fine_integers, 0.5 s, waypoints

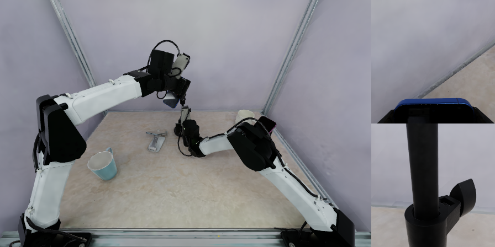R 539 18 103, 99 17 0, 17 -99 0, 16. L 526 25 320, 86 -37 -34, -47 -84 -28, 71. Camera -84 1 575, 77 0 -64, 0 -100 0
53862,1752,10262,-21302,-1842,-21347,1552,52647,2489,32023,23713,-8792,17672,7144

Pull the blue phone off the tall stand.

53862,1752,10262,-21302,-1842,-21347,0,52117,2876,32493,24705,-8144,19224,3058
